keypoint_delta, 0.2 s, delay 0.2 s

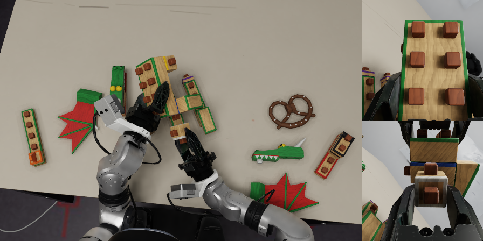R 3 760 208, -45 -39 80, 62 -79 -3, 31. L -55 703 293, 31 19 93, 63 -78 -5, 63. Camera 919, 0 95 30, 100 0 0

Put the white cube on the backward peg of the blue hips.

R498498500518474496480523498 L498502499472533504524470498
